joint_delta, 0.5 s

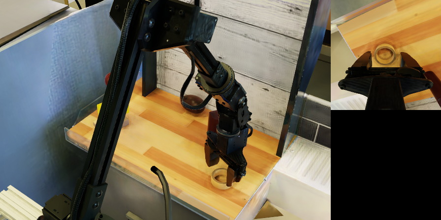R joints -1 28 23 3 37 15, 318 -9 31, 2 0 -100, 34 94 0, 51. Camera -185 -262 601, 62 48 -62, 61 -79 0

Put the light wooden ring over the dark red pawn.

R501524498498481496499
